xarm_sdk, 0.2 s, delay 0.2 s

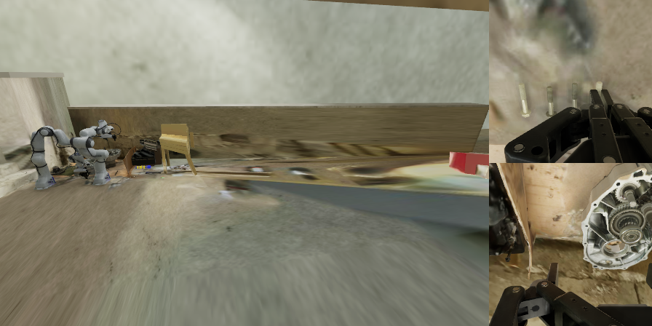R 352 -363 418, 51 -1 -86, 1 100 -1, 88. L 90 -82 18, 16 0 -99, 0 100 0, 5. Camera -2819 -1555 1229, 92 -17 -36, -19 -98 0
right.set_servo_cartesian([352.5, -363.3, 418.1, -179.6, 30.6, 179.8])
right.set_gripper_position(850)
left.set_servo_cartesian([89.8, -81.5, 18.4, -179.8, 9.1, 179.8])
left.set_gripper_position(50)

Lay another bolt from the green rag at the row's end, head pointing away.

left.set_servo_cartesian([92.6, -80.0, 20.4, -180.0, 9.7, 179.9])
left.set_gripper_position(0)
